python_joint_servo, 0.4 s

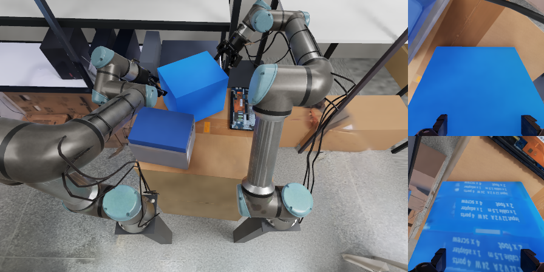R joints 87 -55 61 -75 -58 -127, 657 -70 219, -29 54 -79, -88 -47 0, 88. L joints 78 -91 122 -147 -118 44, 513 206 222, 29 -54 -79, 88 47 1, 87. Camera -192 48 983, 50 -3 -86, -2 -100 3
right.servo_j([1.513, -0.956, 1.070, -1.302, -1.020, -2.221])
right.gripper.move(0.088)
left.servo_j([1.365, -1.589, 2.128, -2.570, -2.064, 0.767])
left.gripper.move(0.087)

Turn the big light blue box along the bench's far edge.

right.servo_j([1.534, -0.972, 1.125, -1.354, -1.010, -2.195])
left.servo_j([1.331, -1.552, 2.129, -2.620, -2.049, 0.733])
